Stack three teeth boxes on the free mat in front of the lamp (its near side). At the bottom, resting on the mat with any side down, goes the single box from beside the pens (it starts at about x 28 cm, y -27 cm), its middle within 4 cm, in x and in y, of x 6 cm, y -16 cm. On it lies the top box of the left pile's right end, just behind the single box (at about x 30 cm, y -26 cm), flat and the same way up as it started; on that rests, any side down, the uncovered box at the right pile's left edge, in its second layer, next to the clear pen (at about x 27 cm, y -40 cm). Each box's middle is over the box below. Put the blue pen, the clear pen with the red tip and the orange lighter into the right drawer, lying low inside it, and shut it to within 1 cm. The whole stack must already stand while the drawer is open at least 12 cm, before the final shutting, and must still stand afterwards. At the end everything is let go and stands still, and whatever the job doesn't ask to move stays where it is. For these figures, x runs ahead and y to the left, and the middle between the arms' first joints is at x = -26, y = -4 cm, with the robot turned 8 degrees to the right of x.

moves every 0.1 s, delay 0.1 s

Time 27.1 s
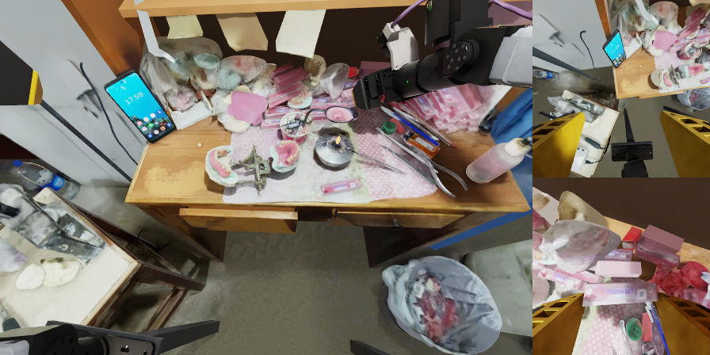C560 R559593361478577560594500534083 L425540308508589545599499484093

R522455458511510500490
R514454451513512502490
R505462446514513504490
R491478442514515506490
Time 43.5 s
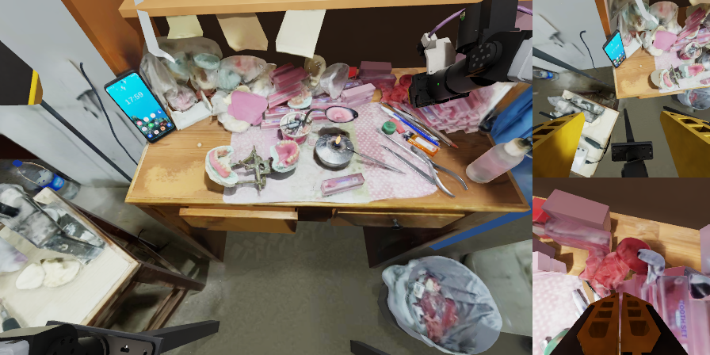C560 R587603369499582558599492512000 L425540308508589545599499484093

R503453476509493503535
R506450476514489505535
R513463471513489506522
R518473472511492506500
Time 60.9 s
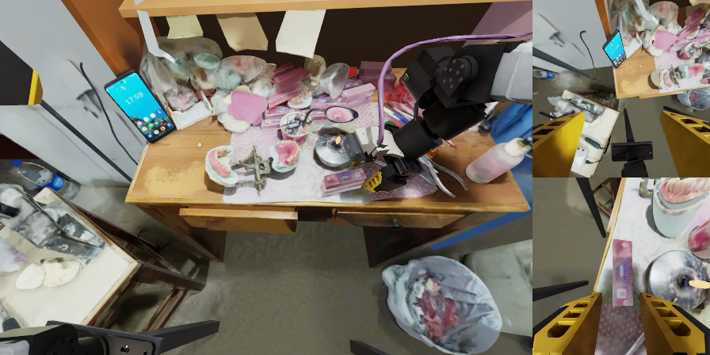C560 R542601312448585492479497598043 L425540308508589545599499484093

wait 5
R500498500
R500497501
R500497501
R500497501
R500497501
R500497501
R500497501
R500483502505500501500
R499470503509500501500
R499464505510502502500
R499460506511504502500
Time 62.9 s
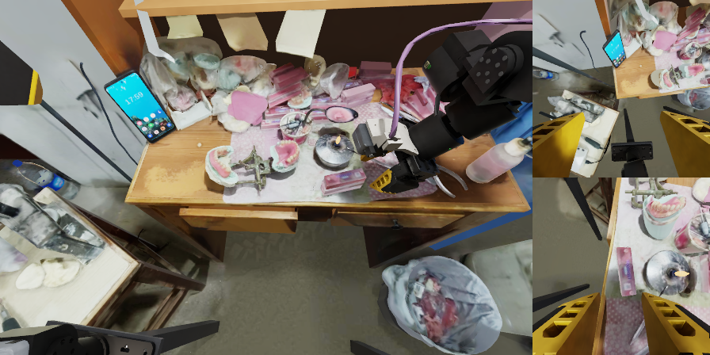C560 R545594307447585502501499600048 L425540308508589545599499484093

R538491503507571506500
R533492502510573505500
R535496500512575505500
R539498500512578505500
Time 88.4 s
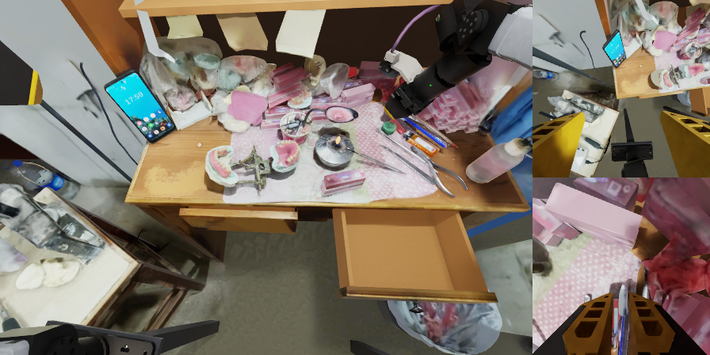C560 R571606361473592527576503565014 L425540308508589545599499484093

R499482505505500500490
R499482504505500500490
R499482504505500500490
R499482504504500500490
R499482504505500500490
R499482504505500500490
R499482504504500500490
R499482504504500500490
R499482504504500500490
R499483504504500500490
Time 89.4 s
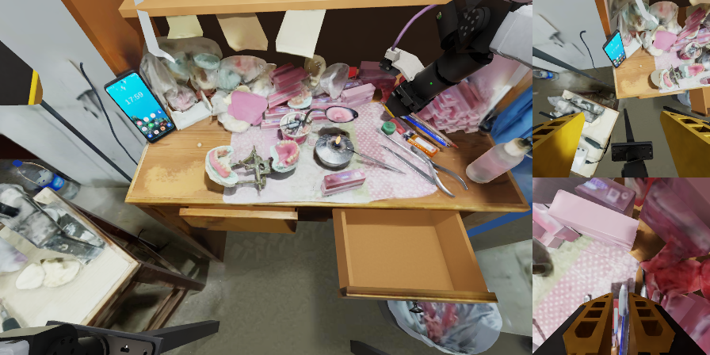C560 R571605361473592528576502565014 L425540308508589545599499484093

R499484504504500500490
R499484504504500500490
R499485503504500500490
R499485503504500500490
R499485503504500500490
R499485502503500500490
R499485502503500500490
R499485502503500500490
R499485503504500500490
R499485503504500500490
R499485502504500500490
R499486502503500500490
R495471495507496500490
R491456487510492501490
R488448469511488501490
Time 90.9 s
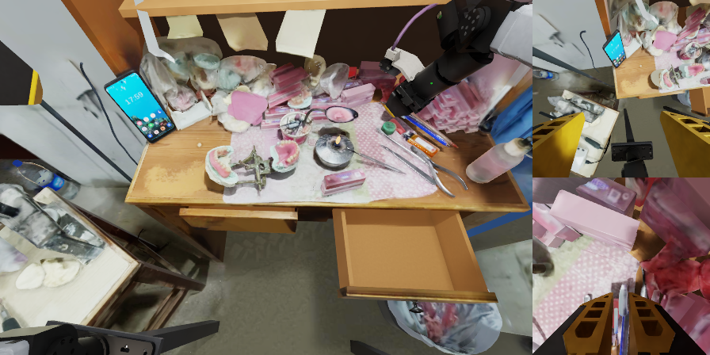C560 R571605359473593526575503566014 L425540308508589545599499484093

R485439462514485501490
R490447449513484501490
R495461440512483501490
R497477431508482501490
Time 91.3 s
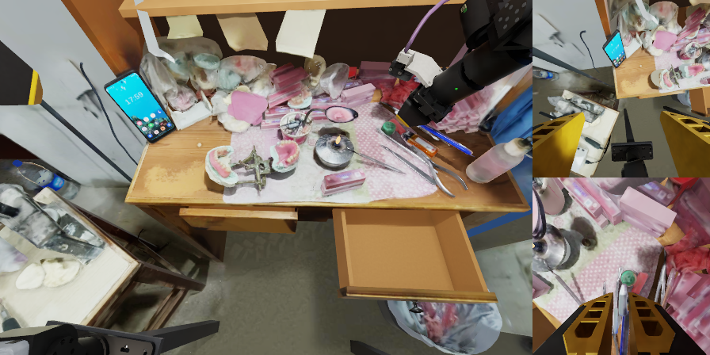C560 R568593339470592525565501576014 L425540308508589545599499484093

R497484427506482501490
R495486424505482502490
R495486420504482502490
R483493432509476502490
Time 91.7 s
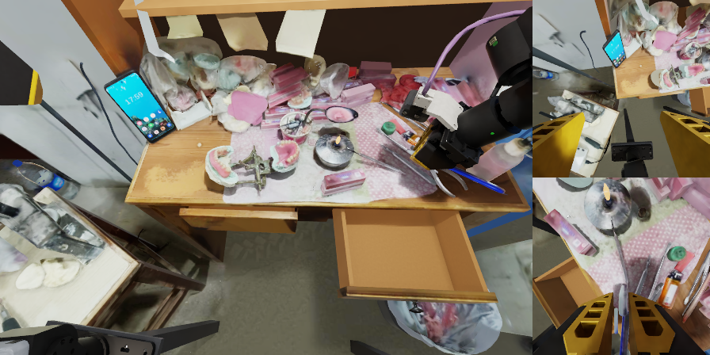C560 R565592312466592516549503587014 L425540308508589545599499484093

R472501444513469502490
R462516458514466502490
R455526469515464503490
R464541485517474503490
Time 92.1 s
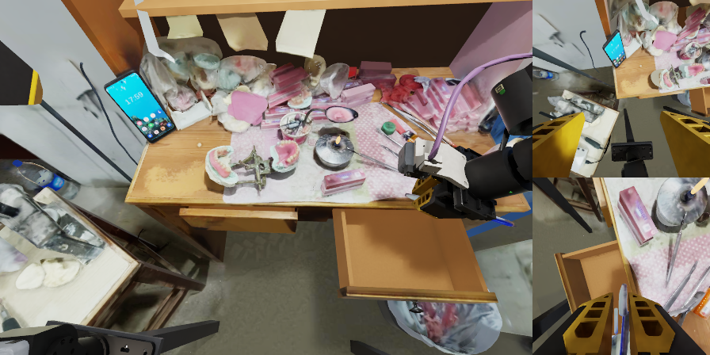C560 R556597293461592509520499598014 L425540308508589545599499484093

R476552497518485504490
R491557504517492504490
R498558509516495504490
R500554504510496503490
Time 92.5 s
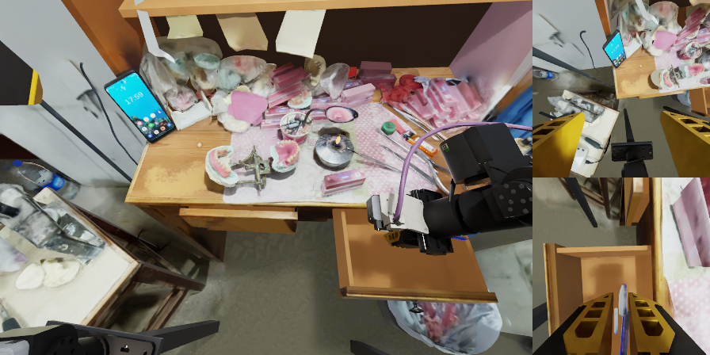C560 R552616287459591510507492599014 L425540308508589545599499484093

R500548498506497503490
R496536506501498503490
R493529512497498502490
R493524510493499502490
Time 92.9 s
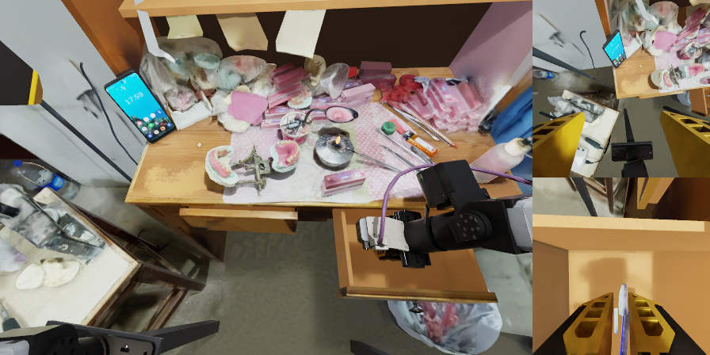C560 R552632285460591505504496600014 L425540308508589545599499484093

R494521507492500502490
R497514503495501501490
R499507507500502500490
R499499510503502501490
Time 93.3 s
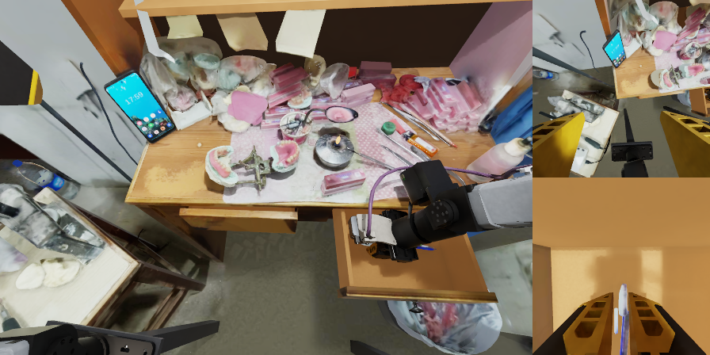C560 R552638287460592499504503600014 L425540308508589545599499484093

R499498510504502501490
R499498509504501501490
R499498509504501501490
R499498508503502501490
R499498508503502501490
R499498508503502501490
R499498508503501501490
R499498508503501501490
R499498508503501501490
R499498508503501501490
R499498508503501501490
R499498508503501501490
R499498508503501500490
R499499504502501500514
R500499501500500500508
R500499501500500500506
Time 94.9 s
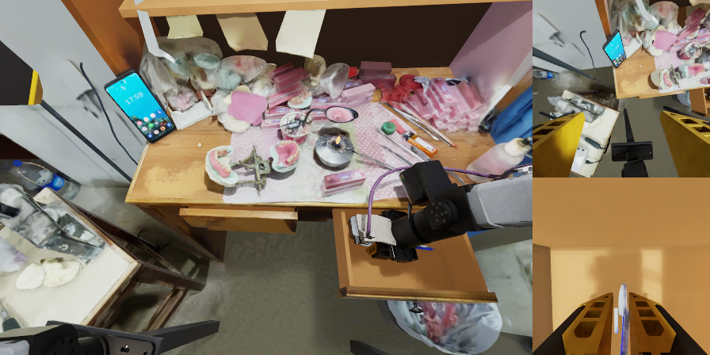C560 R552638287460592499504503600024 L425540308508589545599499484093

hold
hold
hold
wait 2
R501482493497501500500
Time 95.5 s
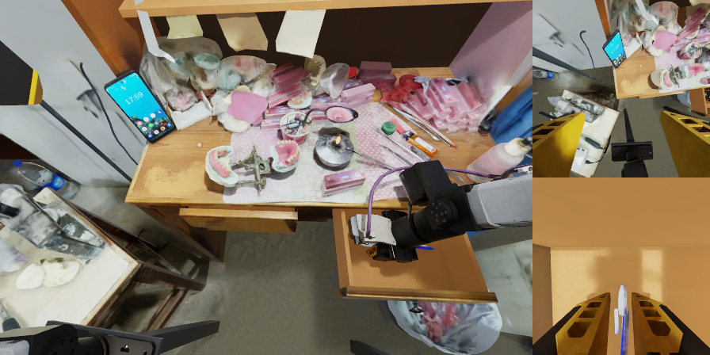C560 R552638287460592498504503600022 L425540308508589545599499484093

R502465485494501499500
R506444482492506496500
R510430479490512493500
R514424486492522489500
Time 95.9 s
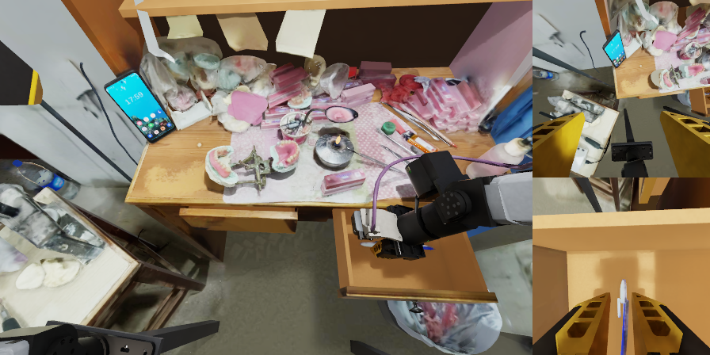C560 R552624288461592501508502600022 L425540308508589545599499484093

R519425489491531486500
R535436498491537485500
R549447510493541484500
R563471519491543484500
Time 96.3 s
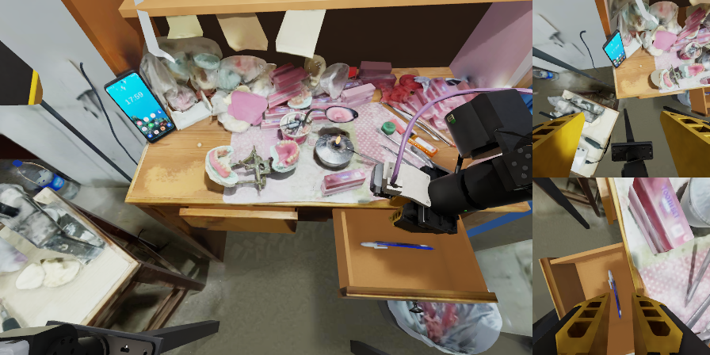C560 R557599298470594517536495593022 L425540308508589545599499484093

R574489523489544483500
R575496526489542484500
R573499529490540485500
R569498540497534488493
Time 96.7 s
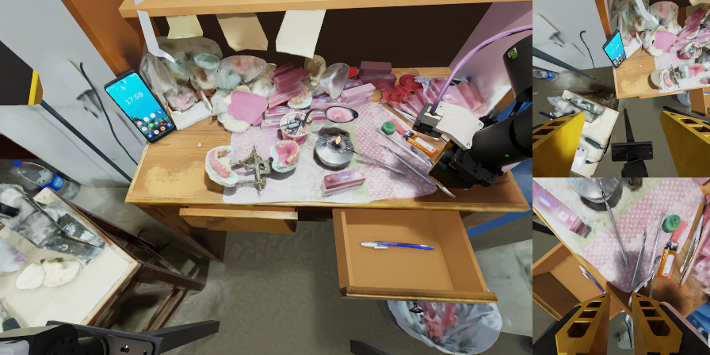C560 R578592315490596525571490570022 L425540308508589545599499484093

R567498553505529489493
R561509551505522491500
R554519547504516493500
R540525535501510495500
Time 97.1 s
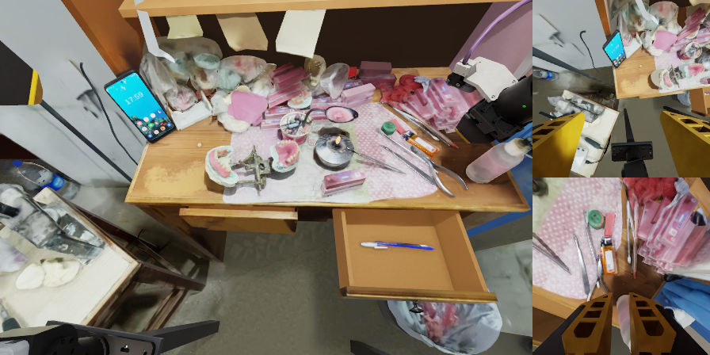C560 R596591334502594533584481550015 L425540308508589545599499484093

R529527525499507496500
R513527517497503497500
R503528514496501497500
R499524503494500499500
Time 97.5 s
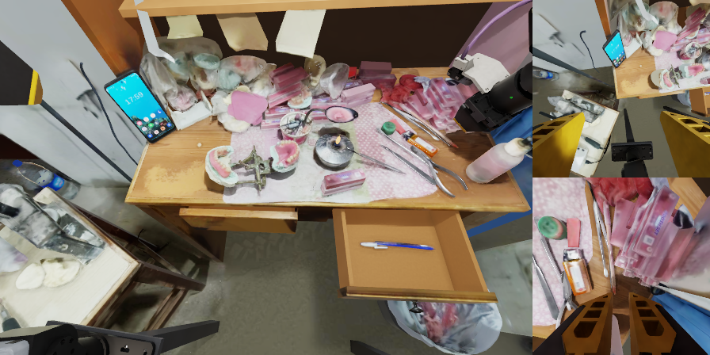C560 R601596342504594533586480548015 L425540308508589545599499484093

R497519493493499500500
R497513489493499500500
R498510489494499500500
R498510489494499499500
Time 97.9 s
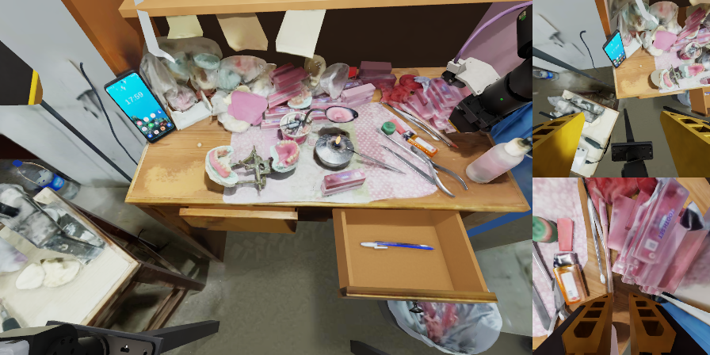C560 R601599344504595532586481548015 L425540308508589545599499484093

R498512488494499499500
R498512488494500500500
R498512488493500500500
R498512488494499499500
R498512488494499499500
R498512487493499500500
R498512487493500500500
R498512488493500499500
R498512488493499499500
R498512487493499499500
R498513487493499500500
R498513487493500500500
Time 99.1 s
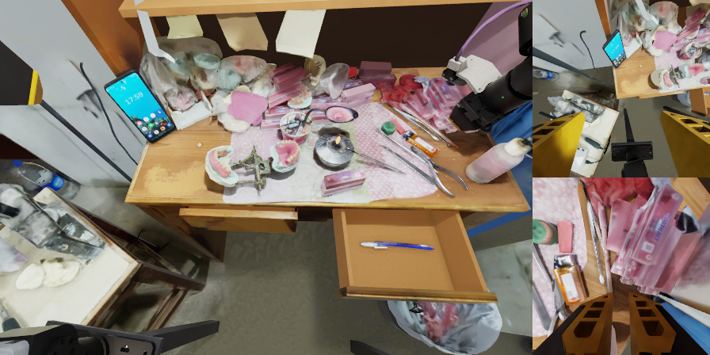C560 R601599345504594533586480548015 L425540308508589545599499484093

R504506474492503498500
R510499460490506496500
R504517460486504497500
R496531465484502498500
R496518485492500499500
R499507497498499500500
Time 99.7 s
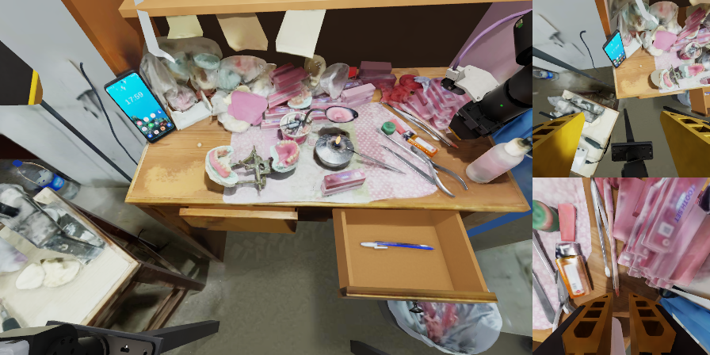C560 R601601340504596527586483548015 L425540308508589545599499484093

R499507497
R499508497
R499508496
R499509495497500499500
R499509495497500499500
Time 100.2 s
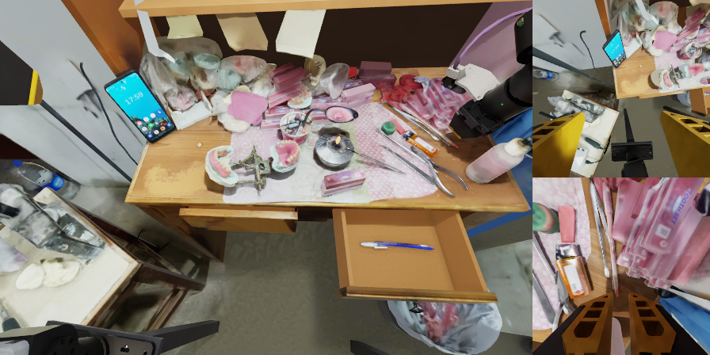C560 R601601341504596528586483548015 L425540308508589545599499484093

R499509495497500499500
R499509495497499499500
R499509495497499499500
R499509495497500499500
R499509495497500499500
R499509495497500499500
R499509495497499499500
R499509495497499499500
R497519496495499500500
R494528496493499501500
R494534496492499501500
R493536493491499501500
R493530494493499501500
R494524495494499501500
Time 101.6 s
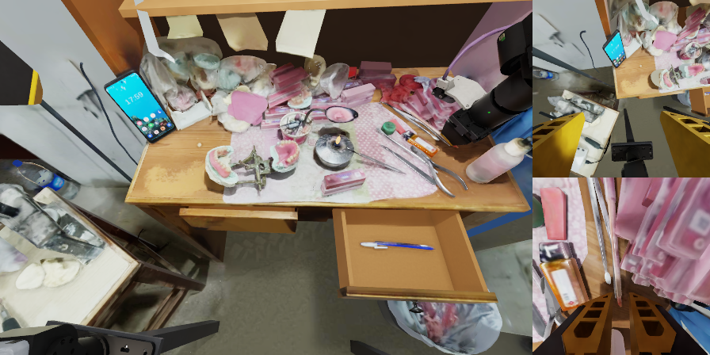C560 R600609340503598522586487549015 L425540308508589545599499484093

R496519496495499500500
R496518496496499500500
R498510496497500500500
R499503496499500500500
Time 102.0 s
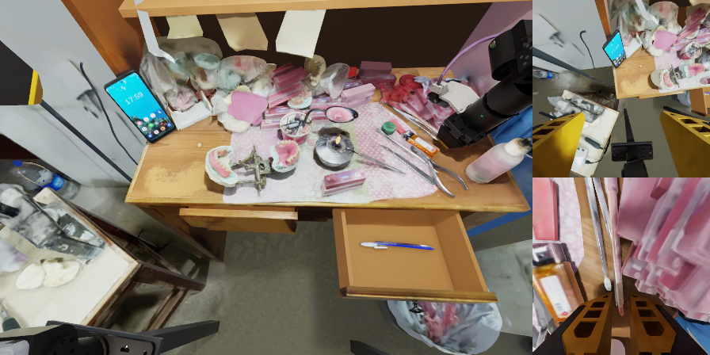C560 R600611341503598521586487549015 L425540308508589545599499484093

R499503496
R499504495
R499504495
R499504495
R499504495
R499504495
R499505495
R499504495
R499504495
R499504495
R499504495
R499504495
R499504495
R499504496499500500485
R500503497499500500485
R500503498499500500495
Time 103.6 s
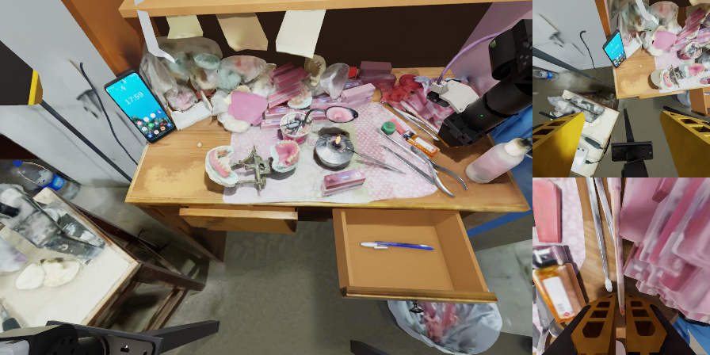C560 R599611341501598522586488549006 L425540308508589545599499484093

R502503497
R498491500502499498500
R494479503505498498496
R493477502505498498496
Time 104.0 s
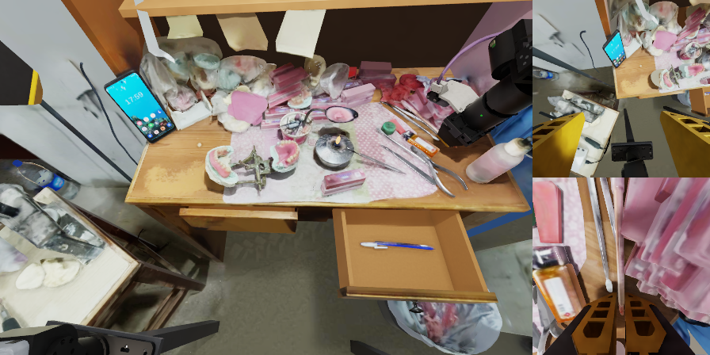C560 R599611341501598522586488549005 L425540308508589545599499484093

R493476501504498498496
R493477486499499499496
R494480471494500500496
R500475470495501499496
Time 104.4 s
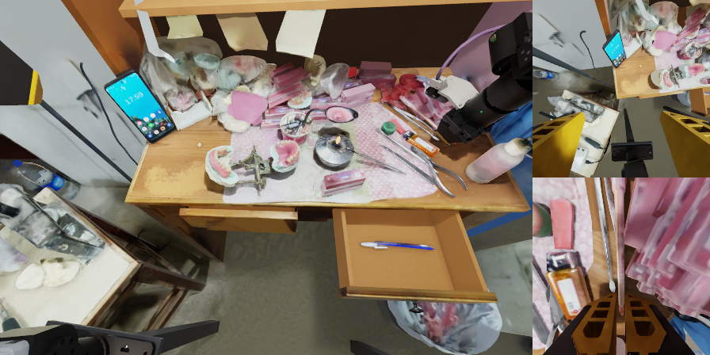C560 R598607341501597524585486550005 L425540308508589545599499484093

R504471474497502499496
R504479490500501499496
R502490502501500499496
R500496502
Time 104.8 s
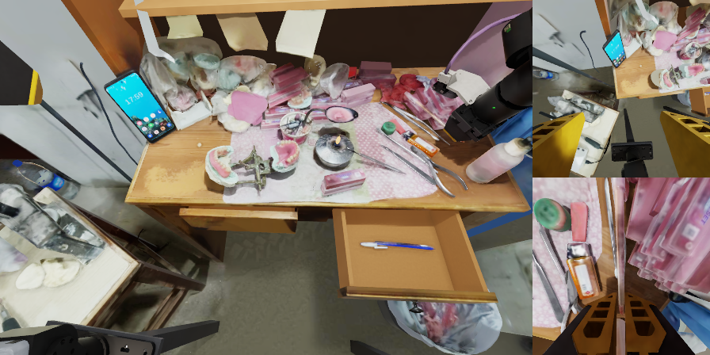C560 R597602339501597524585486550005 L425540308508589545599499484093

R501496501
R502499497
R502500496
R501500496
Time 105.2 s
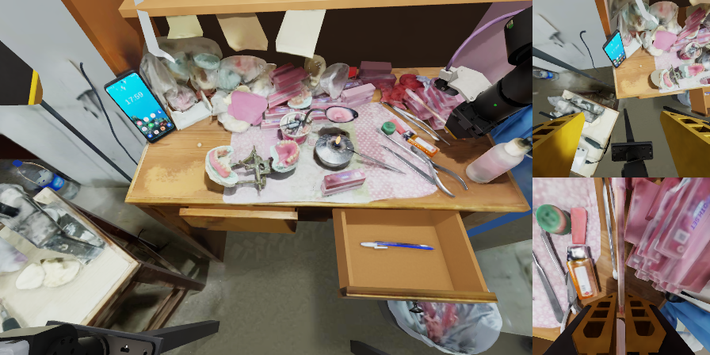C560 R597601340502597526585485550005 L425540308508589545599499484093

R501500496
R501501496
R502501496
R501501496
R501501496
R501501496
R501501496
R501501496
R501500497
R501501497
R501501498
R501502498
R501502498
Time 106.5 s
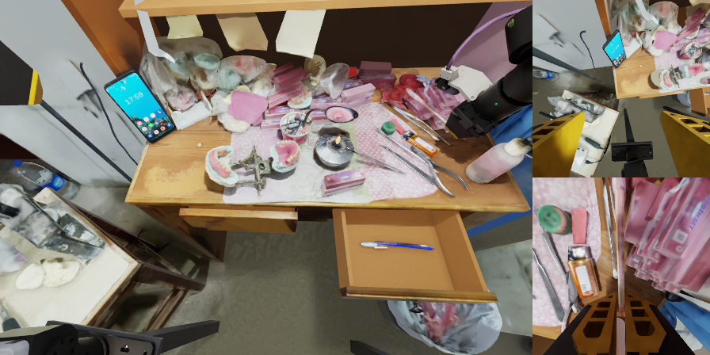C560 R597601340501597525585486550005 L425540308508589545599499484093

R501502498
R501502498
R501502498
R501502498
R501502498
R494492482498494500496
R487482465497488501496
R480476442495480501496
R474466429496474502496
R468464424498467502496
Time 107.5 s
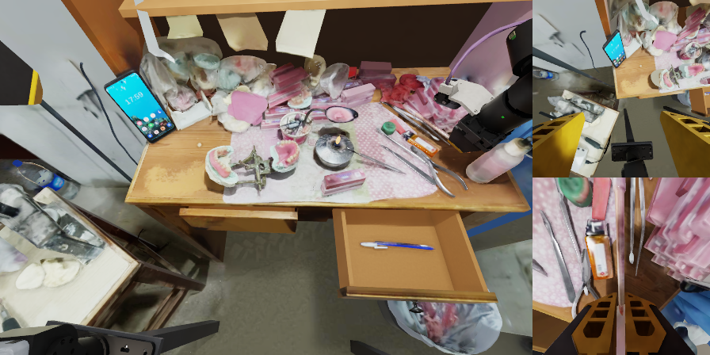C560 R595599325499598517578490561005 L425540308508589545599499484093

R463470422497462502496
R460486421496456502496
R461498422495453502496
R466514434499452500496
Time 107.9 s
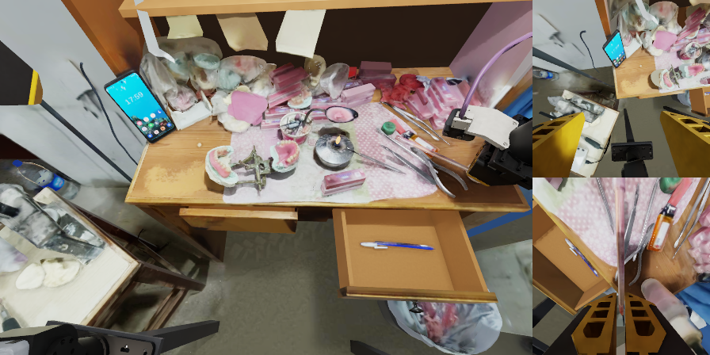C560 R585592302494599513551492586005 L425540308508589545599499484093

R470523448504452499496
R477535471512462498496
R483542493520472499496
R491553505522482500496
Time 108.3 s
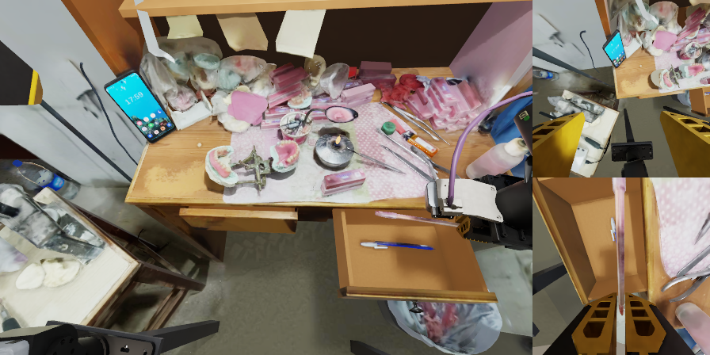C560 R578604284492599507515494599005 L425540308508589545599499484093

R496561511521489500496
R497558505515492501496
R497555497509494502496
R494542499501495502496
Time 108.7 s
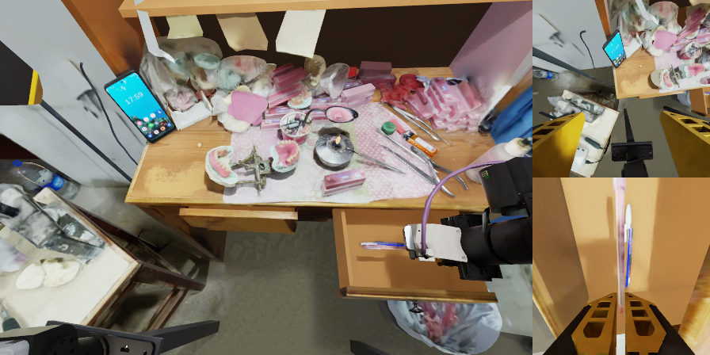C560 R578625279492599512506488599005 L425540308508589545599499484093

R491532503494495503496
R492527501490496503496
R492524496487497503496
R494515498493498502496
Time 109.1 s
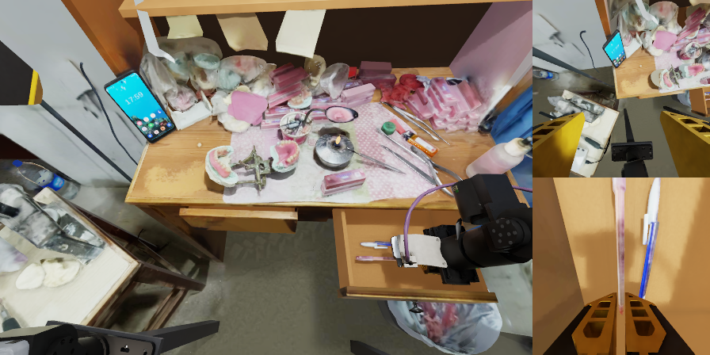C560 R577636278492600502505499600005 L425540308508589545599499484093

R496508501498500501496
R497501501
R497500501
R497500500
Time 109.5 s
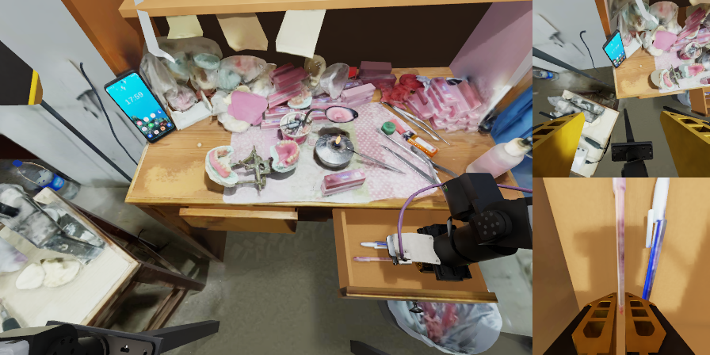C560 R577638278491600499504501600005 L425540308508589545599499484093

R497500500
R497500500
R497500500
R497500500
R497500500
R497500500
R498500499
R498500499
R499500498
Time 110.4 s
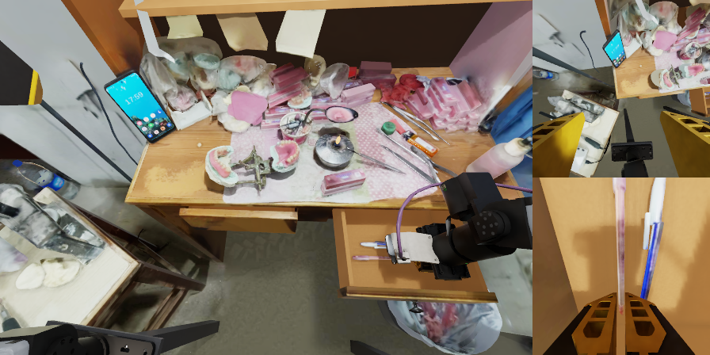C560 R577638279491600500505500600005 L425540308508589545599499484093

R499500498
R499500498
R499500498500500500514
R500501498500500500511
R500501498500500500508
R500500497
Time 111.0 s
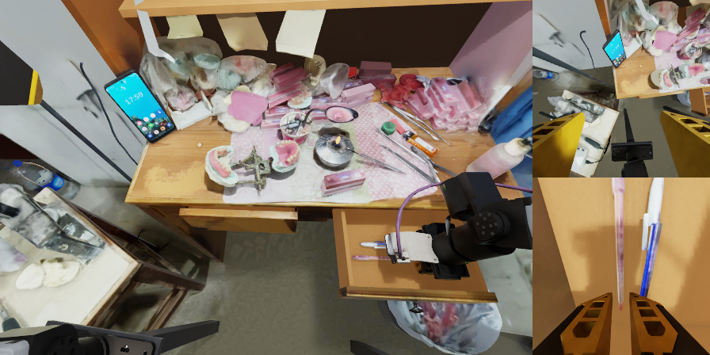C560 R577638279491600500505500600016 L425540308508589545599499484093

R500501497
R500501496
R501501496
R500501496
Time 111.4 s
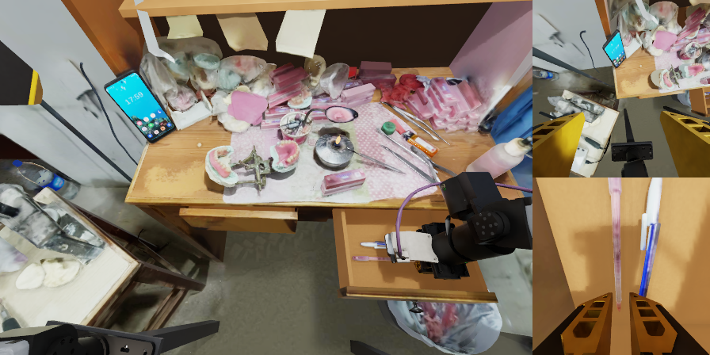C560 R577638279491600501505500600016 L425540308508589545599499484093

R500501496
R500501496
R500501496
R500501496
R500501496
R500501496
R500500496
R500501496
R500500496
R500500497
R500500497
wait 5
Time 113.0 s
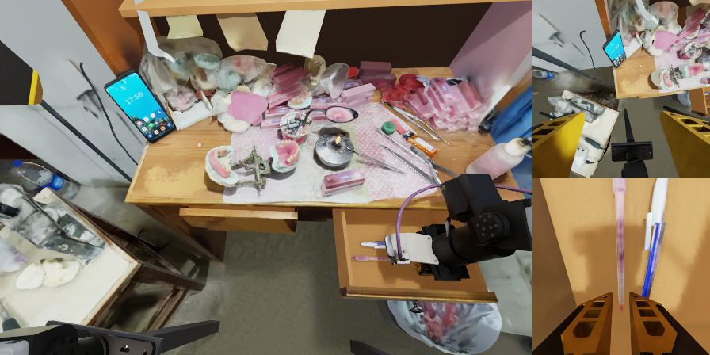C560 R577638278491600500505501600016 L425540308508589545599499484093

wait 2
R500484491497500500500
R500469481493500500500
R501450474490503501500
R502439468487506501500
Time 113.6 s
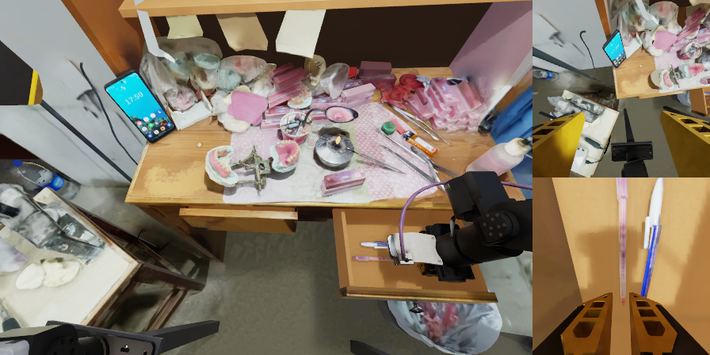C560 R577631277491600500505501600016 L425540308508589545599499484093

R500430477486517503500
R498424488487526505500
R497430510488535506500
R498440523487540506500
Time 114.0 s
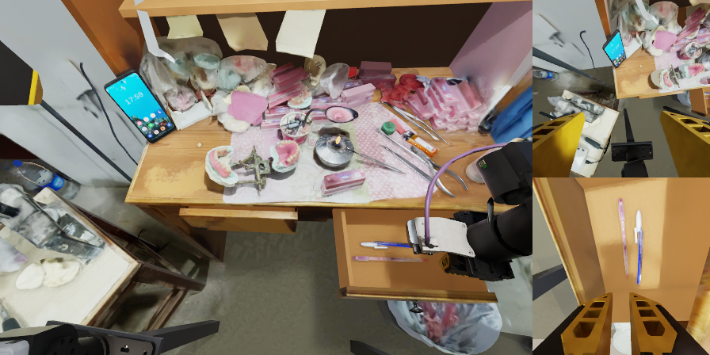C560 R576609279489599498522504597016 L425540308508589545599499484093

R495455541487541507500
R491468552486541507500
R491476558487540507500
R492478562489538506500
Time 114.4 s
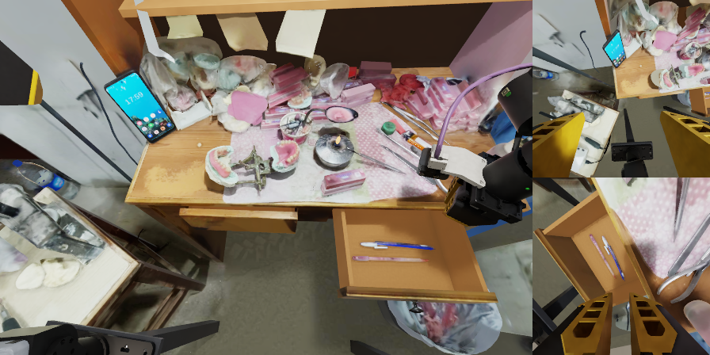C560 R575596300483599500556510582016 L425540308508589545599499484093

R504484566494532506521
R514491569498526505521
R521502561500518504511
R527510553501513503500
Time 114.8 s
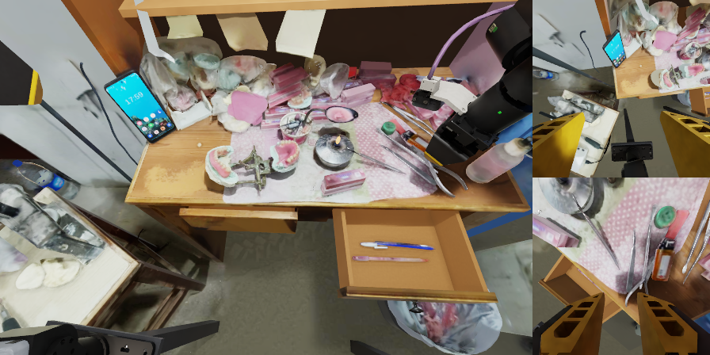C560 R576592325480598507575510565036 L425540308508589545599499484093

R523516538499508503500
R516519528498505502500
R504521519496501502500
R496522514496499502500
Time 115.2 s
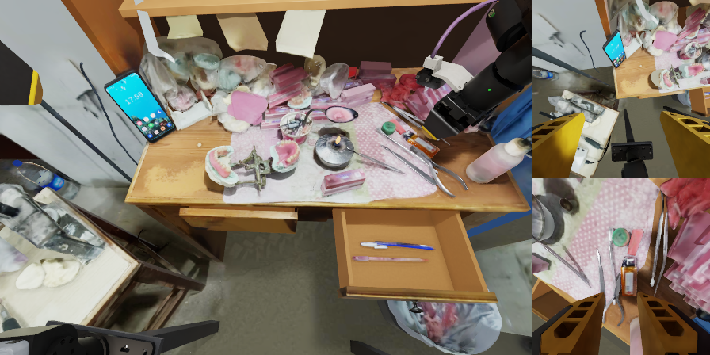C560 R582597337480598510579509561036 L425540308508589545599499484093

R498516511497499501500
R503511508499499499500
R503505506
R502504504
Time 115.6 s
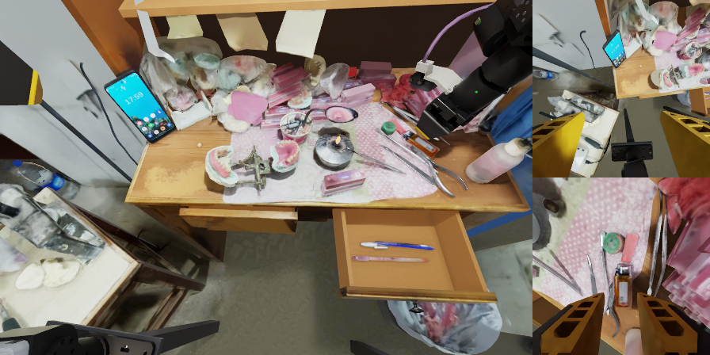C560 R582600339480598509579510561036 L425540308508589545599499484093

R502504504
R502504504
R502504504
R502504504
R502504503
R502504501
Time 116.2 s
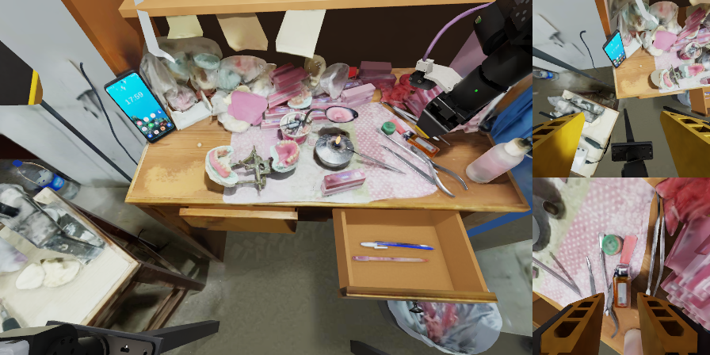C560 R582600340480598510579510561036 L425540308508589545599499484093

R502503500
R502501500
R502501499
R502502499
